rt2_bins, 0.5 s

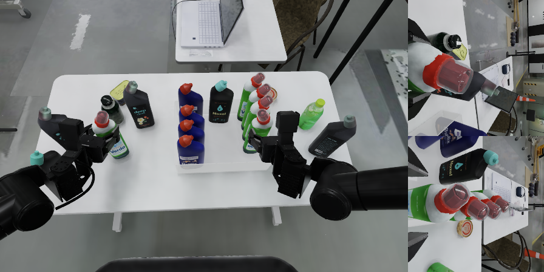R 506 -216 203, 84 3 -54, 4 -100 0, 77. L 530 267 187, 88 -17 -43, -19 -98 0, 61. Camera 146 -7 851, 47 -3 -88, -2 -100 2

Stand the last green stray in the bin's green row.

0 128 128 128 128 128 128 70 90 85 129 128 127 128 207
